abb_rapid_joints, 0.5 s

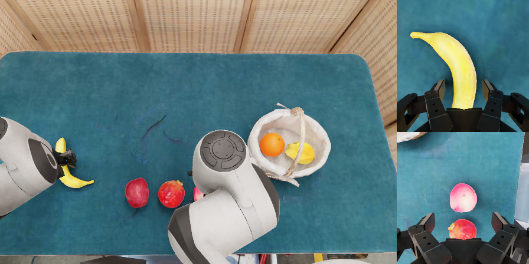R joints 30 -15 9 -159 4 144 73, 301 -18 164, 0 1 -100, -99 -12 0, 85. L joints 11 12 15 -158 -18 170 145, 327 441 26, 0 0 -100, -55 84 0, 56. Camera 175 11 884, 36 2 -93, 12 -99 2
T_ROB_R: MoveAbsJ [29.6,-14.8,8.8,-158.7,4.0,144.0,72.9], vmax, fine, tool0;
T_ROB_R: g_MoveTo 84.6;
T_ROB_L: MoveAbsJ [10.7,12.5,15.1,-158.4,-18.2,170.2,145.2], vmax, fine, tool0;
T_ROB_L: g_MoveTo 56.2;

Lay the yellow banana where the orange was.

T_ROB_R: g_MoveTo 84.5;
T_ROB_L: MoveAbsJ [5.1,-10.1,27.3,-160.3,9.9,151.1,124.9], vmax, fine, tool0;
